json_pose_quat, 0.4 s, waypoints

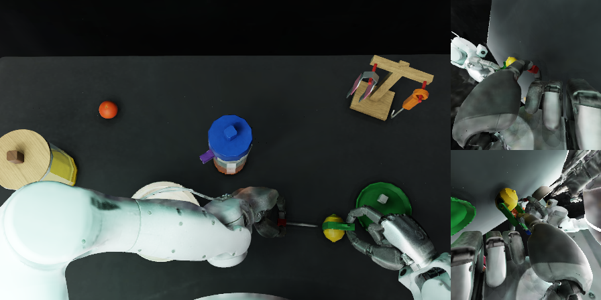R 284 -246 72, 20 77 -60, -97 23 -2, 10, tips -46 -83 194, -46 -103 195, -26 -72 102, -8 -80 92, 10 -87 83. L 299 -112 28, -41 -50 -76, 88 0 -47, 10, tips -40 88 188, -42 108 190, -23 77 100, -6 82 91, 13 89 80. Camera 243 18 951, 24 -1 -97, -3 -100 0
{"right": {"position": [0.284, -0.246, 0.072], "rotation": [0.356, -0.559, 0.699, 0.269], "gripper": 0.010, "thumb": [-0.046, -0.083, 0.194], "index": [-0.046, -0.103, 0.195], "middle": [-0.026, -0.072, 0.102], "ring": [-0.008, -0.080, 0.092], "little": [0.010, -0.087, 0.083]}, "left": {"position": [0.299, -0.112, 0.028], "rotation": [0.012, 0.618, 0.707, -0.344], "gripper": 0.010, "thumb": [-0.040, 0.088, 0.188], "index": [-0.042, 0.108, 0.190], "middle": [-0.023, 0.077, 0.100], "ring": [-0.006, 0.082, 0.091], "little": [0.013, 0.089, 0.080]}}

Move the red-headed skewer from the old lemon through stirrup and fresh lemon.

{"right": {"position": [0.284, -0.245, 0.065], "rotation": [0.357, -0.560, 0.697, 0.269], "gripper": 0.000, "index": [-0.046, -0.102, 0.195]}, "left": {"position": [0.298, -0.113, 0.024], "rotation": [0.011, 0.616, 0.709, -0.345], "gripper": 0.000, "thumb": [-0.040, 0.087, 0.189], "index": [-0.041, 0.107, 0.189]}}
